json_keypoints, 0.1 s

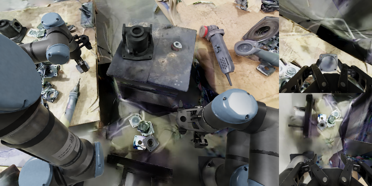R 179 -200 260, -1 0 -100, 100 0 -1, 88. L 527 360 175, 0 0 -100, -77 -64 0, 68. Camera 72 -1 871, 40 4 -92, 4 -100 -2
{"right": {"points": [179.8, -200.3, 380.1, 125.4, -200.4, 260.3, 233.0, -200.3, 259.8]}, "left": {"points": [527.6, 360.7, 295.0, 493.3, 332.0, 175.2, 561.3, 388.4, 174.8]}}

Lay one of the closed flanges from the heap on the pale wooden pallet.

{"right": {"points": [179.7, -200.2, 379.9, 125.5, -200.4, 260.2, 233.1, -200.1, 259.7]}, "left": {"points": [531.3, 362.7, 291.8, 506.8, 341.7, 171.9, 555.5, 382.7, 171.7]}}
